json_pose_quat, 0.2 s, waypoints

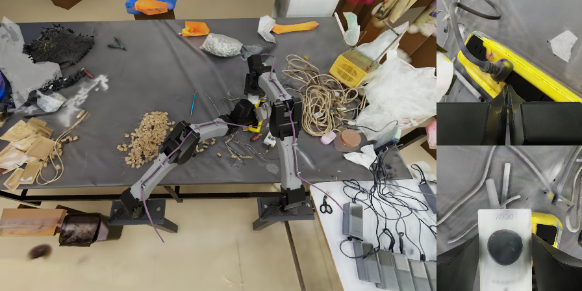R 566 -225 65, 50 -11 -86, -20 -98 1, 55. L 450 -229 39, 50 -76 -42, -84 -31 -45, 0. Camera -157 -26 897, 46 -1 -89, -3 -100 -1
{"right": {"position": [0.566, -0.225, 0.065], "rotation": [0.032, 0.959, -0.096, 0.266], "gripper": 0.055}, "left": {"position": [0.450, -0.229, 0.039], "rotation": [0.125, 0.616, -0.573, 0.526], "gripper": 0.000}}

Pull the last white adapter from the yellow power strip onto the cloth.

{"right": {"position": [0.554, -0.209, 0.148], "rotation": [0.025, 0.945, -0.067, 0.319], "gripper": 0.013}, "left": {"position": [0.441, -0.222, 0.011], "rotation": [0.123, 0.630, -0.582, 0.499]}}
